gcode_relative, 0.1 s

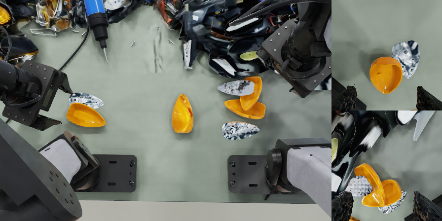R 167 -174 100, -2 2 -100, -73 -68 0, 57. L 120 225 64, -3 -30 -95, 94 -34 8, 57. Camera -36 2 704, 22 4 -97, 1 -100 -4

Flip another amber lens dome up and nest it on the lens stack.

T1 G91 G1 X0.0 Y0.0 Z0.0 A0.0 B0.0 C0.0 S57.9
T2 G91 G1 X0.6 Y-0.6 Z-5.1 A0.3 B-0.1 C0.6 S57.5
